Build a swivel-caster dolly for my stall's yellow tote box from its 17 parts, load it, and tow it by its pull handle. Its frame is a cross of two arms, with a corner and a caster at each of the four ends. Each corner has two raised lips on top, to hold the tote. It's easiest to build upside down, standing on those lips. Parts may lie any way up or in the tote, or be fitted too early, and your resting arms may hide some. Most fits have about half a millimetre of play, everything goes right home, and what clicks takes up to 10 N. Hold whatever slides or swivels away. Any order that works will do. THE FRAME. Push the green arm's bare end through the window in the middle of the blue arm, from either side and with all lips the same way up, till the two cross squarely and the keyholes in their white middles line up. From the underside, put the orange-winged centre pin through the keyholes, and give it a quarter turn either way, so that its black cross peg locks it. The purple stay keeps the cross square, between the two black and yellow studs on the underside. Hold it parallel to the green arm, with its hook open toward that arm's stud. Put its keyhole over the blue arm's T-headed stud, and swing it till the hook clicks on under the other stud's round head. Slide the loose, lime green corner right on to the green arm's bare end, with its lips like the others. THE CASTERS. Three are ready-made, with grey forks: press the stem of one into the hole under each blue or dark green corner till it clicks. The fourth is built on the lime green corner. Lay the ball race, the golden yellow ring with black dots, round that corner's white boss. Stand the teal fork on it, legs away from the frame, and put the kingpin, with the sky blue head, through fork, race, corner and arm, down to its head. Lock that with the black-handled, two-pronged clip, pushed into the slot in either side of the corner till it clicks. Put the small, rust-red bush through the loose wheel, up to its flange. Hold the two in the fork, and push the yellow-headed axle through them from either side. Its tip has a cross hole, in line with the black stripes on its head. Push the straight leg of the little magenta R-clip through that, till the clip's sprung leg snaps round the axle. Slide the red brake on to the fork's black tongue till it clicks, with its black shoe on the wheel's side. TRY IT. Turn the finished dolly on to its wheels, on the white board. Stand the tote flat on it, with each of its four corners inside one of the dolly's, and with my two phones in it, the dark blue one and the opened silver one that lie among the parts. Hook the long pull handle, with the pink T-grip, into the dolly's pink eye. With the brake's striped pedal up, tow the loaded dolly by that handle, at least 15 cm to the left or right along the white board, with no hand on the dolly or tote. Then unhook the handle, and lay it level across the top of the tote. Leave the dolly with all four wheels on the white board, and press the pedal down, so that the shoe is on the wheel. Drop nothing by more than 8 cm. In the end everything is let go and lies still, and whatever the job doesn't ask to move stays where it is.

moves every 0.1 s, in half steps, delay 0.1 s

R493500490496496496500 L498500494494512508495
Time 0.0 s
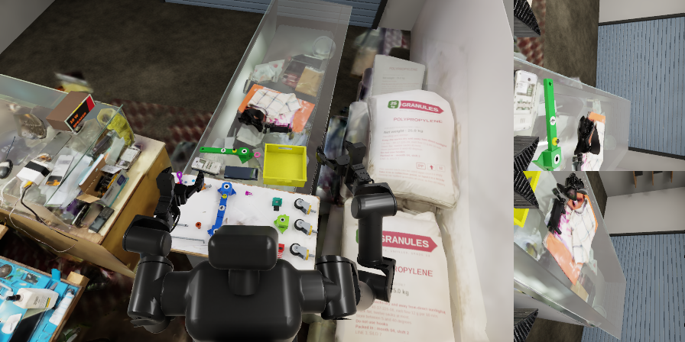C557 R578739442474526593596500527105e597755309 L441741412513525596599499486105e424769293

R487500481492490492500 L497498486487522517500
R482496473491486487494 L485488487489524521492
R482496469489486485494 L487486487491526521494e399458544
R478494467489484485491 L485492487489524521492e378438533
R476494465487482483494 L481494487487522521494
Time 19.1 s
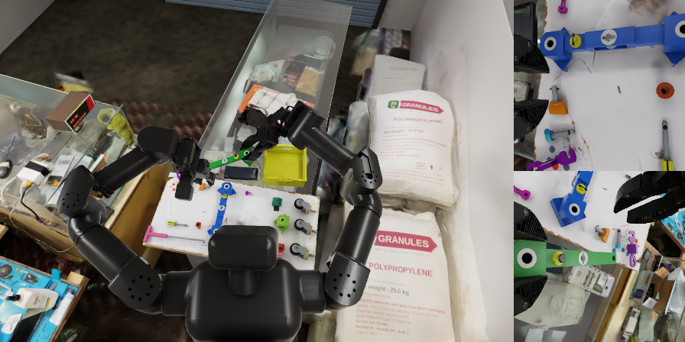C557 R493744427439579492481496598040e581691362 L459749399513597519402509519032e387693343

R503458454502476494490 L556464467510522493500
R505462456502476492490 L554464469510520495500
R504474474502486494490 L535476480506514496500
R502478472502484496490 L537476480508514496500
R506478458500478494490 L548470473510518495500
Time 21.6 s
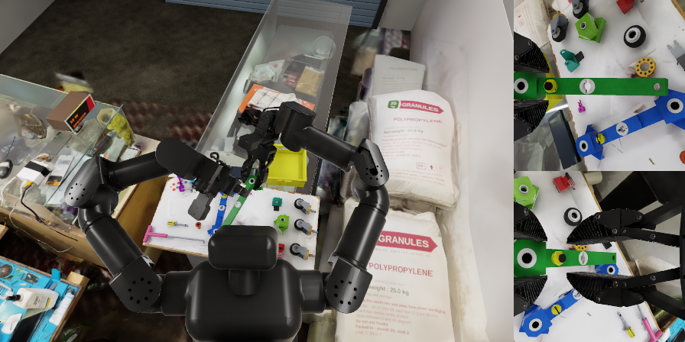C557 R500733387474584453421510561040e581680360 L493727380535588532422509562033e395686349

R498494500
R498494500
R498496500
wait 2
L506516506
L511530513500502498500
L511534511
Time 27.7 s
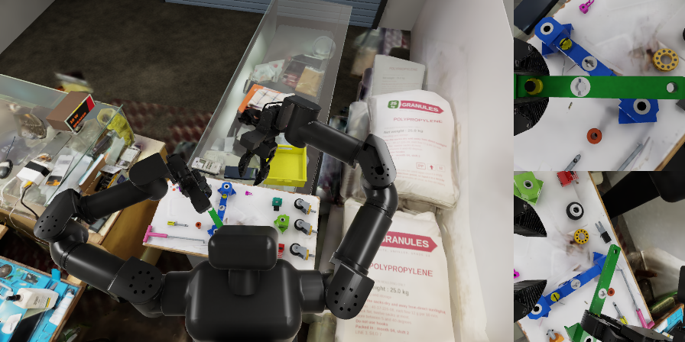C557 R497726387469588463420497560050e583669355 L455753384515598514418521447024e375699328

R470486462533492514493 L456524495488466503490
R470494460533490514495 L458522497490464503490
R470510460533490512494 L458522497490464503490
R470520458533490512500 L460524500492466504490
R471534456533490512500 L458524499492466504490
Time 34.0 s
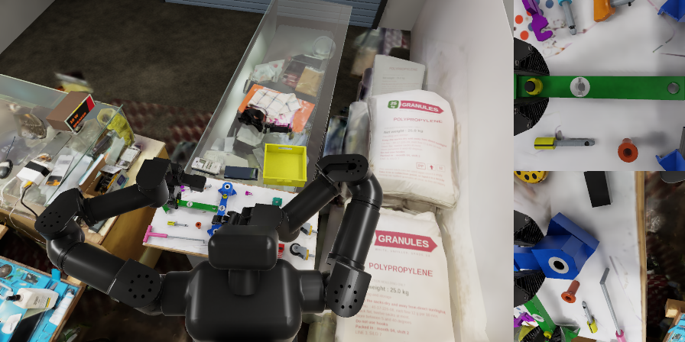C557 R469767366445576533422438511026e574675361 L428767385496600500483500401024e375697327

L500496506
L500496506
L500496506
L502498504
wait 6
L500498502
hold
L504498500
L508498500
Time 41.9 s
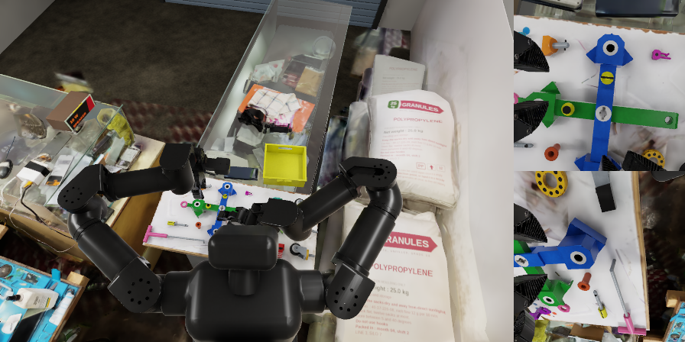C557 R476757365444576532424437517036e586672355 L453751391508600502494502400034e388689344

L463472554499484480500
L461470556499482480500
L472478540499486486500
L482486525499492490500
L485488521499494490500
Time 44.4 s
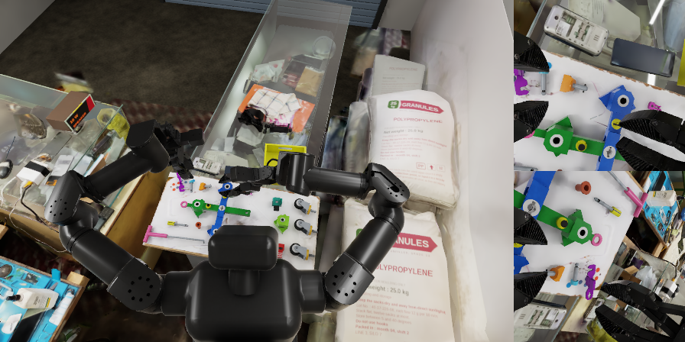C557 R472749395425564515494471595031e597696353 L444743405526596504510501401034e383691338

R496524534471518510500 Le500490498
R496520532477516509500 Le500490498
R498516526482512507500
R499512514490506503500
R497510512492504504500
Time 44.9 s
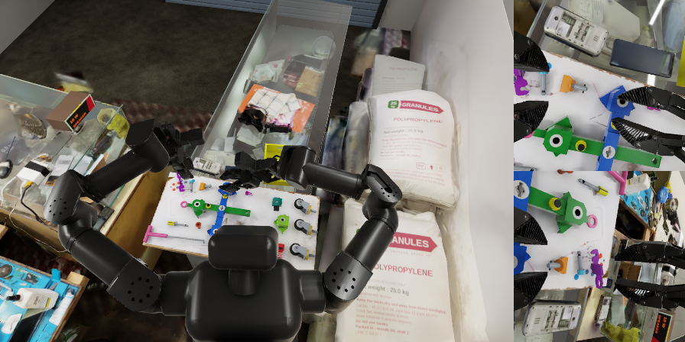C557 R472753401422561512507489599031e596701354 L444743405526596504510501401034e383690338

R497510512490506505500
R499512514490508503500
R497510514490506503500
R497510514490506503500
R499512512490506503500
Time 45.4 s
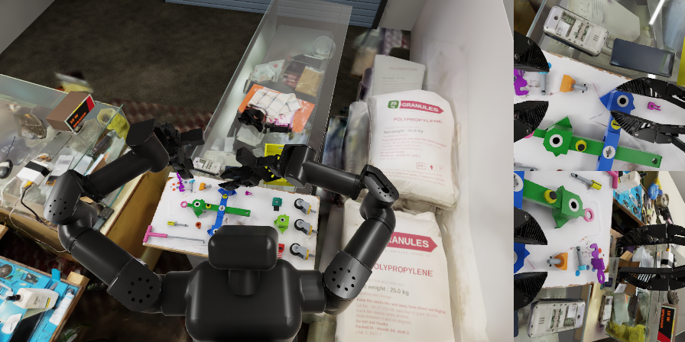C557 R471755404420559511512499599031e594703355 L444743405526596504510501401034e383690338

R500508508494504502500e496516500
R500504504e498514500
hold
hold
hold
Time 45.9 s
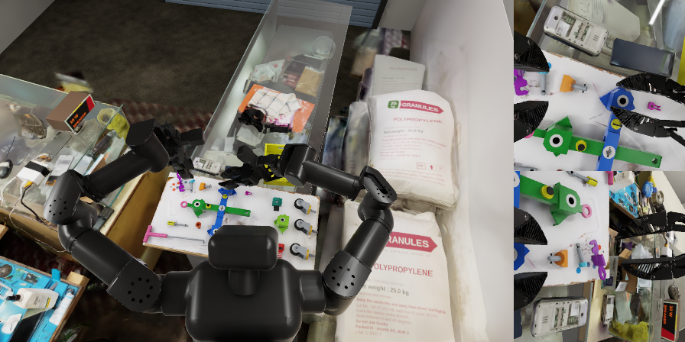C557 R471756405420559510514502599031e593705355 L444743405526596504510501401034e383690338

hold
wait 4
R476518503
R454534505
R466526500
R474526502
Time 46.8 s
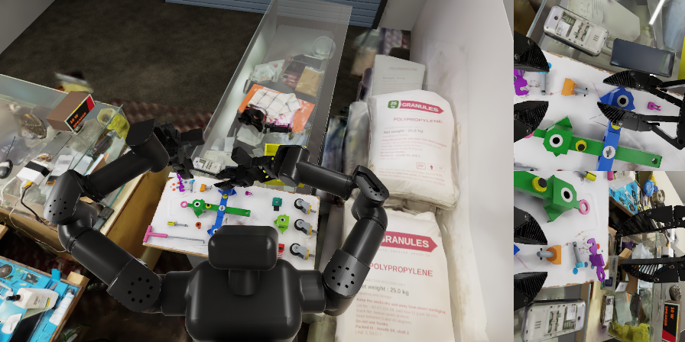C557 R466760405420559510514501599031e589708357 L444743405526596504510501401034e383690338

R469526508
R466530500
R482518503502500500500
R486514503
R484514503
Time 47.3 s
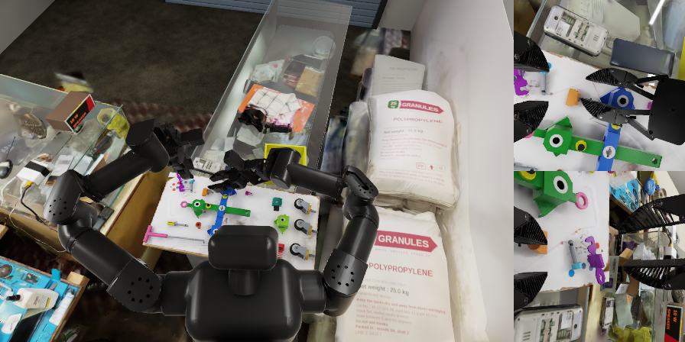C557 R459765407420559511514500599031e583711359 L444743405526596504510501401034e383690338

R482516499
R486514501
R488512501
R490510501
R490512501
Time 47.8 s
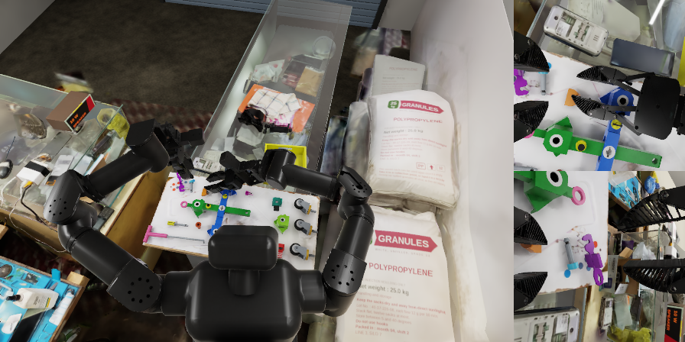C557 R455767407419558511514500599031e580712360 L444743405526596504510501401034e383690338

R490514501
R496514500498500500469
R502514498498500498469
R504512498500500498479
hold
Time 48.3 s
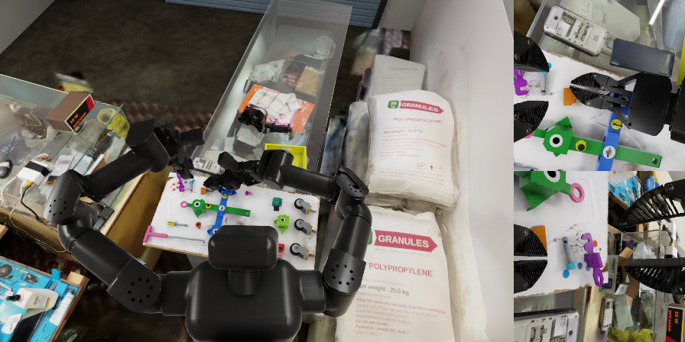C557 R454769407420558511514501599000e578713361 L444743405526596504510501401034e383690338

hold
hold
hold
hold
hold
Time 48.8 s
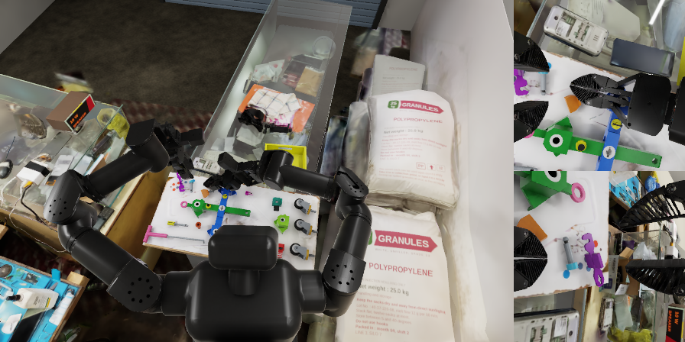C557 R454769407419558511513500599000e578713361 L444743405526596504510501401034e383690338

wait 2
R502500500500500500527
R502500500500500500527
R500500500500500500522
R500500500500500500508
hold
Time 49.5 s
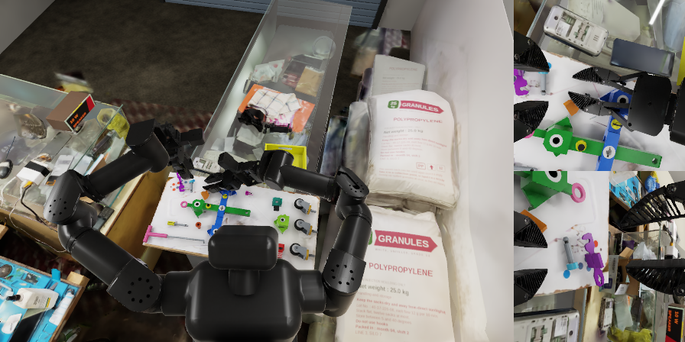C557 R454769407419558511514500599026e579713360 L444743405526596504510501401034e383690338

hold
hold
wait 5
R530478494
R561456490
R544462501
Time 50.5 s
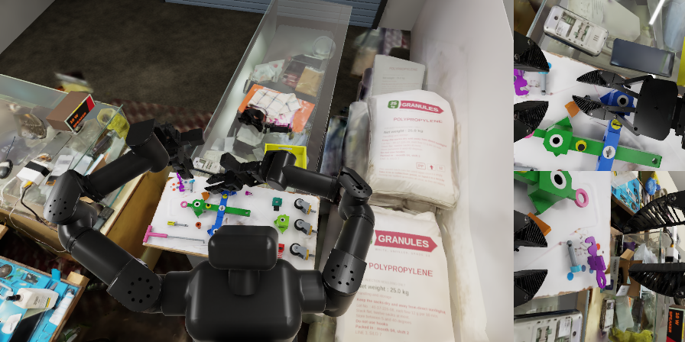C557 R458767406420559510513501599026e581712360 L444743405526596504510501401034e383690338

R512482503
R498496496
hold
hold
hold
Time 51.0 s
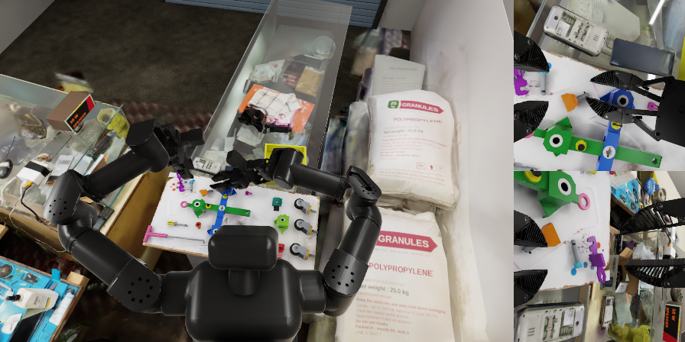C557 R462763406420558511514500599026e586710358 L444743405526596504510501401034e383690338

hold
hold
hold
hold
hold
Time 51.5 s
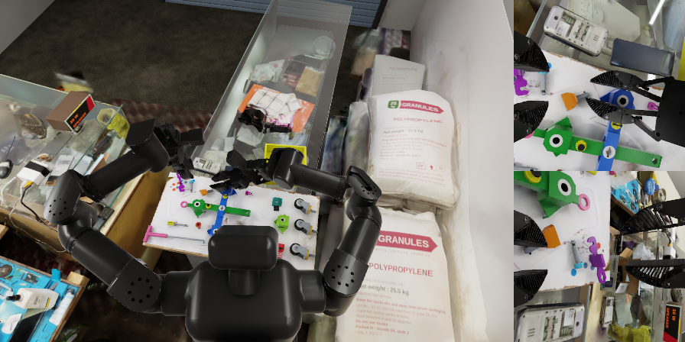C557 R462763406420558511514500599026e586709359 L444743405526596504510501401034e383690338

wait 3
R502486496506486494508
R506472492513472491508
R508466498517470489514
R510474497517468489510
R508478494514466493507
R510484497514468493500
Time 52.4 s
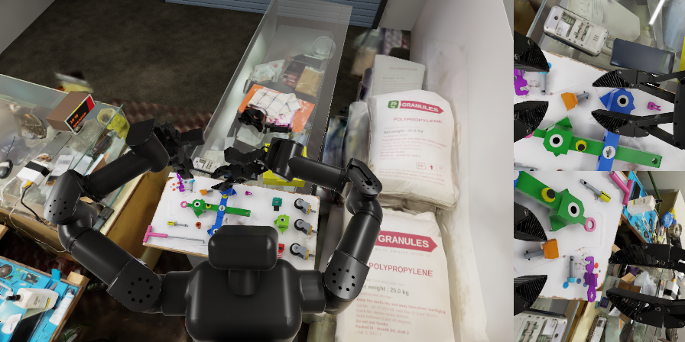C557 R464756402424564494483488598040e584702360 L444743405526596504510501401034e383690338

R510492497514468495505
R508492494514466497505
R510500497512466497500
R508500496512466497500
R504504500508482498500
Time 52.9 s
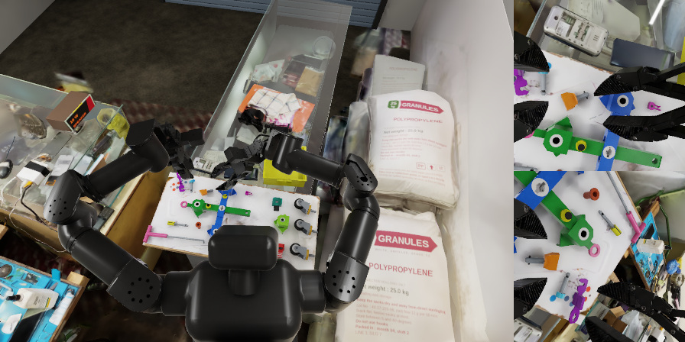C557 R466753400430568478452478585045e580700362 L444743405526596504510501401034e383690338

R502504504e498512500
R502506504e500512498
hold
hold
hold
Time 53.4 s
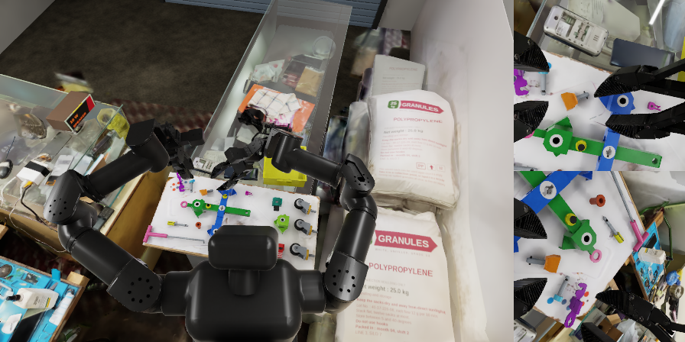C557 R466754400431569478451477584045e577701363 L444743405526596504510501401034e383690338

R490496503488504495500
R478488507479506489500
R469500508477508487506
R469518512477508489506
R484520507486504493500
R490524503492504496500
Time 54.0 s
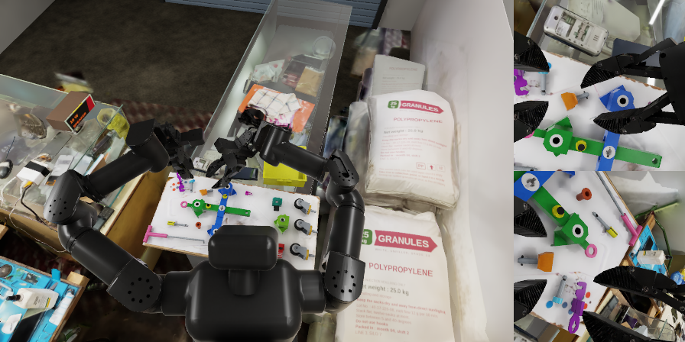C557 R460756402436570469454497589050e567700366 L444743405526596504510501401034e383690338

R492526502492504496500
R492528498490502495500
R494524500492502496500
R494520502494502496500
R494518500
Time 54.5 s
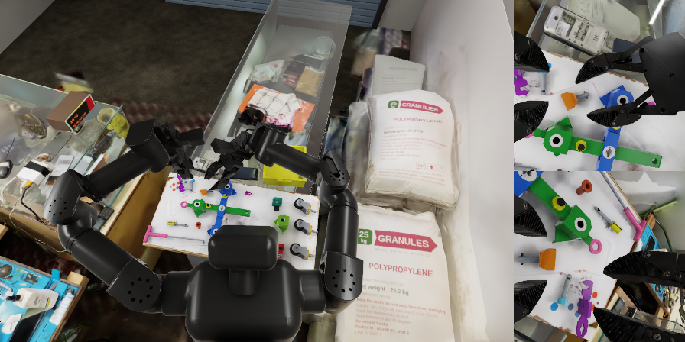C557 R459760402437570467456503590051e562702366 L444743405526596504510501401034e383690338

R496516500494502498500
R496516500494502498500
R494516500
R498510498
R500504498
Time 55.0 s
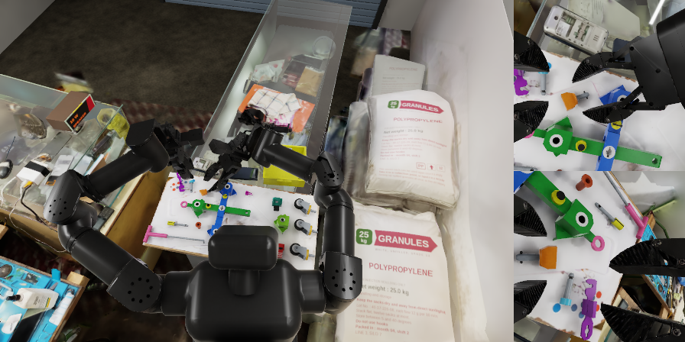C557 R458764402438570465458507590051e559704366 L444743405526596504510501401034e383690338

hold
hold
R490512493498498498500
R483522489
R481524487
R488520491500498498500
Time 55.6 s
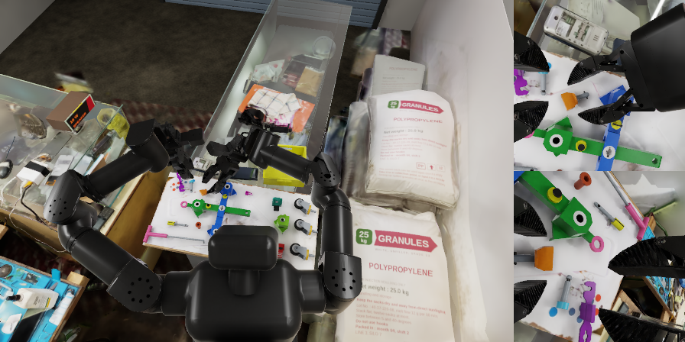C557 R455767401439570464457508590051e556705366 L444743405526596504510501401034e383690338

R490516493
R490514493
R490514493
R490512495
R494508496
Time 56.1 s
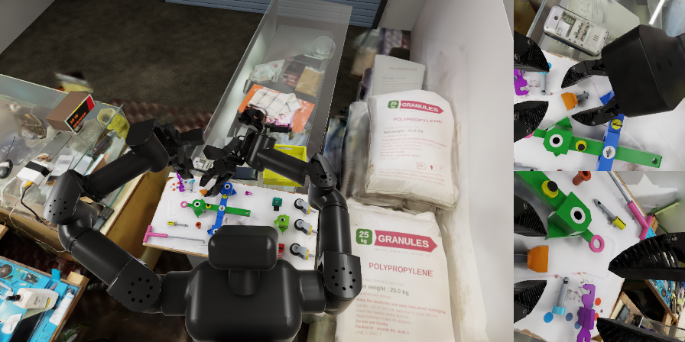C557 R453769399440571463456509589051e554706366 L444743405526596504510501401034e383690338

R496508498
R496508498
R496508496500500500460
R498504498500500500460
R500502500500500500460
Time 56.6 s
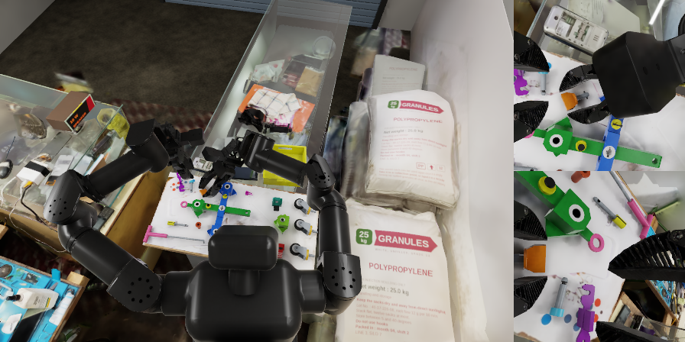C557 R452771399439571464456508590033e554707366 L444743405526596504510501401034e383690338

R500502500500498500467
R500502500500498500467
R498502500500500500467
R500502498
hold
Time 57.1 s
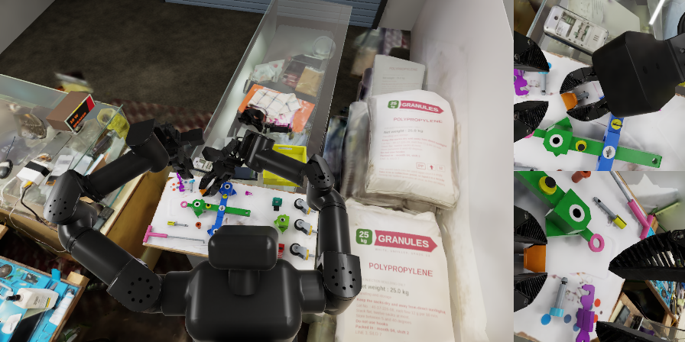C557 R452771399439571464456508589033e553707366 L444743405526596504510501401034e383690338

hold
hold
R500490500 L500500500500502500500
R500480500 L502500498
R510456499502500502490 L502500498500504498500
R518436499502500506490
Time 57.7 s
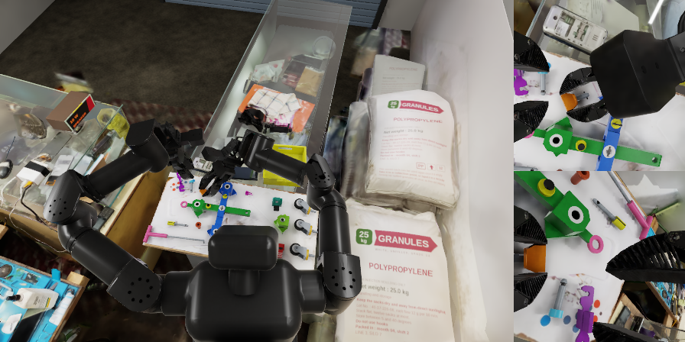C557 R453768398440571463456509589033e556705366 L444743405527596504508502400034e382690338

R530430500501502510490 L504500498500504498500
R538434494499502512490 L504500498
R542436495499502512490 L502500498502502500500
R545438493501502512490 L504500498502504500500
R547440493501502514490 L506498498
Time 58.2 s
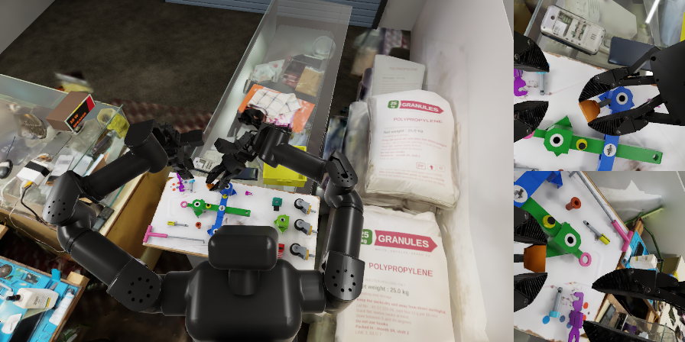C557 R463753396433565464457505590033e571702365 L444743405527596504506502400034e382690337

R549442491501500514490e567504480
R532458494501500510490e543508485
R539470492499502512490 L506500498502506496500
R555472487499502516490 L510498497504512496500
R565470490499502518490 L508498494504512496500
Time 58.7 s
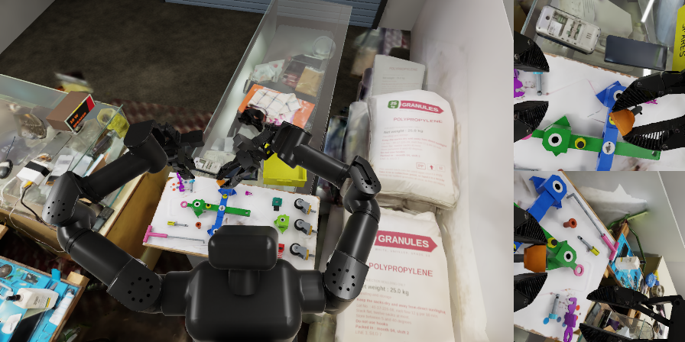C557 R475743395425557465458501591033e586703359 L446743404529596504502504400034e381691336

R565484486499502518490 L518496493508520492500
R567498486499502518490 L525496489511526491500
R549504489499502512490 L519498491508520492500
R537504492499502510490 L521498491510522493495
R533502490501500512490 L527496488513530491495
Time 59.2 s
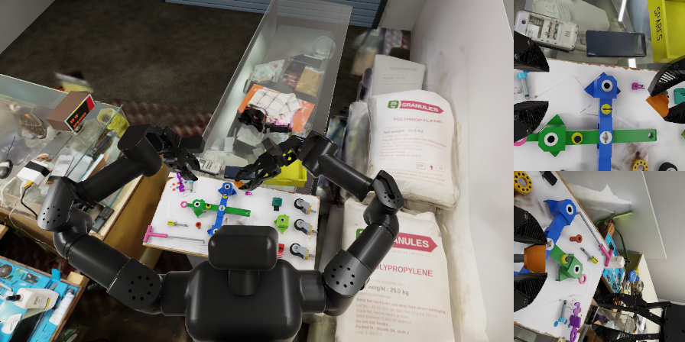C557 R489743392419547465459497591033e599707351 L450742403536593506485511402034e379693333

R524504495500502506490 L531494486515532489494
R506498498 L531494488517532487500
R498492500 L531494486517532489500
R498492502 L529496486517532489500
R498492502 L531496488519532489500
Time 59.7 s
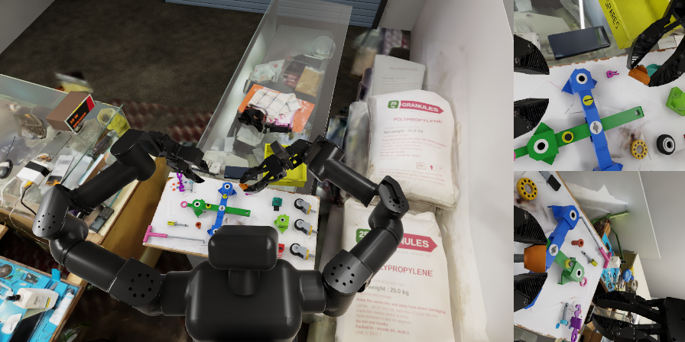C557 R492744391417544466460496591033e602708348 L459740399548587506457530415028e376696329

R498492502 L527496490519530489500
R498494500 L527494488521530489494
L527494490521528489494
L529496490521528489493
L529496490523528489495
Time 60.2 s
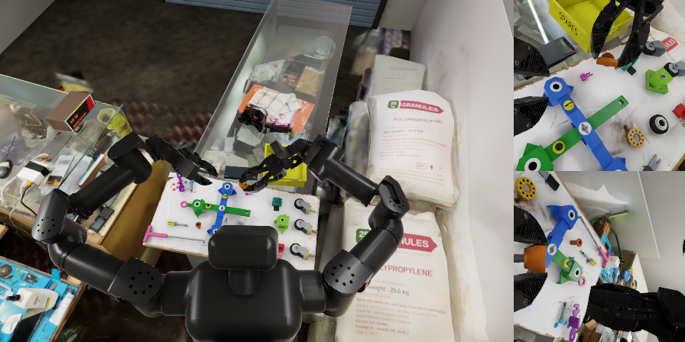C557 R492743391417544466460495591033e602708348 L467738397559581508440550437023e375699327

L527496490523528491500
L527496490523526491500
L531494490525526489500e504522502
L531494488525526489500e504522504
L531494488525526489500
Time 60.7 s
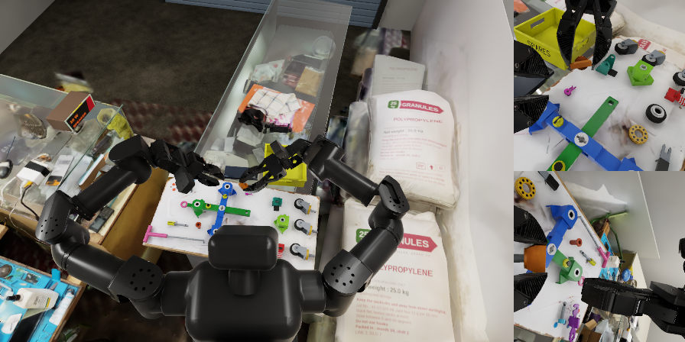C557 R492743391417544466460495591033e602708348 L475737394568573510433567467020e376702328

L529494488527526490500
L516498493514514495500
L514498493512512497500
L518496493518514493500
L519496491516514493500
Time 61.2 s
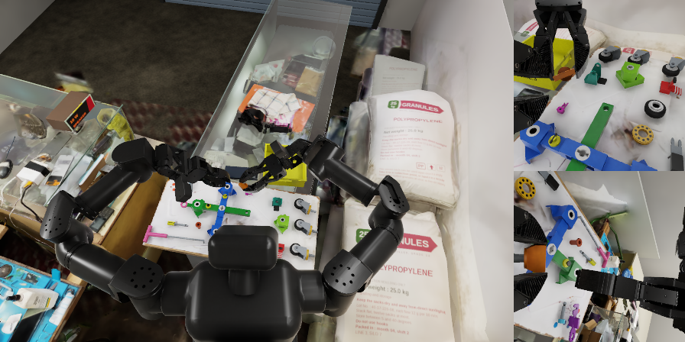C557 R492743391417544466460495591033e602708348 L480736392573567510434574489020e377704329

L510498495508508498500
L510498497508508498500
L512498495512510497500
L512496495512510495500
L512496493512510495500
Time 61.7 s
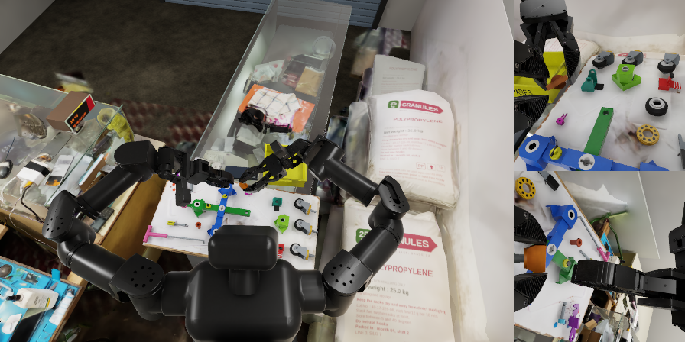C557 R492743391417544466460495591033e602708348 L483735391577563511436577504020e377705330

L510498495510508497500
L506500496504504498500
L504500496
hold
hold
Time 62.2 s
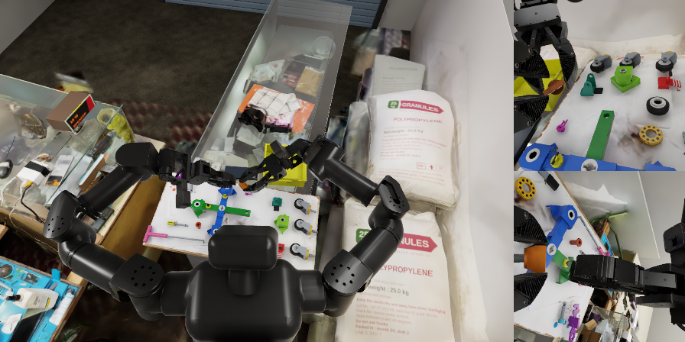C557 R492743391417544466460495591033e602708348 L484735390578561511438578509020e378706331

L514512499
L526520500498500502500
L526522498
L518518497
L514516499
L514514499
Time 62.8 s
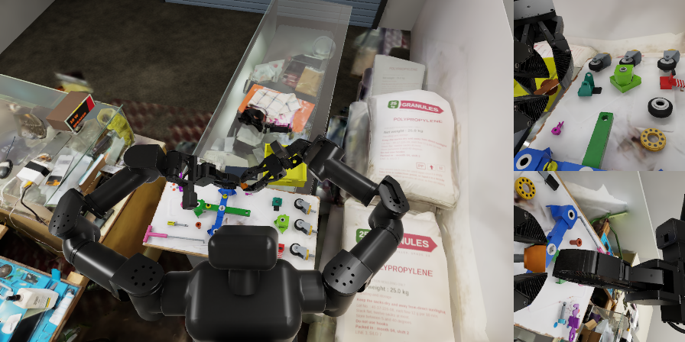C557 R492743391417544466460495591033e602708348 L489739391578562511437577509020e379707333

L514512499
L512512499
L512512499
L512512499
R496496498 L514512497
